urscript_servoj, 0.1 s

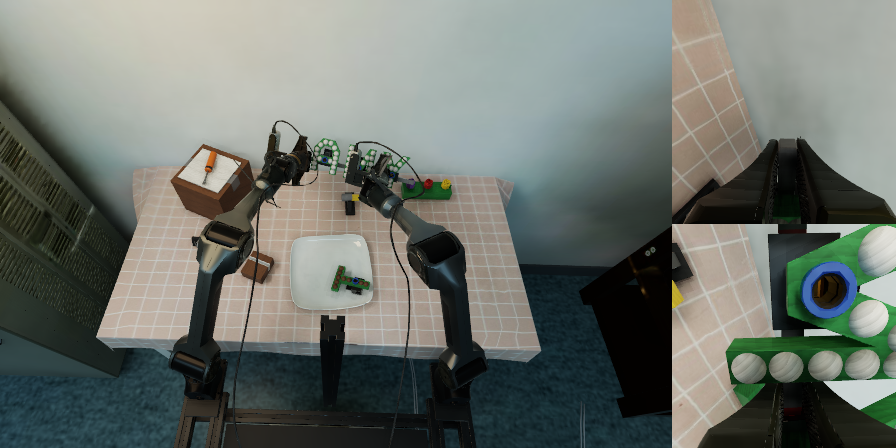R joints 27 125 -98 -58 38 -9, 557 -139 143, 77 -19 -61, 58 -18 79, 12. L joints -18 131 -114 0 24 -94, 609 83 154, 74 -24 -63, 60 -18 78, 12. Camera -190 -1 1019, 54 -1 -84, 1 -100 2
servoj([0.4756, 2.1817, -1.7174, -1.0134, 0.6610, -0.1577]) # right
rq_move(225) # right
servoj([-0.3104, 2.2906, -1.9918, -0.0047, 0.4128, -1.6351]) # left
rq_move(224) # left

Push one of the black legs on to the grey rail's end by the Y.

servoj([0.4756, 2.1817, -1.7174, -1.0151, 0.6602, -0.1555]) # right
rq_move(255) # right
servoj([-0.3101, 2.2906, -1.9923, -0.0046, 0.4117, -1.6341]) # left
rq_move(255) # left
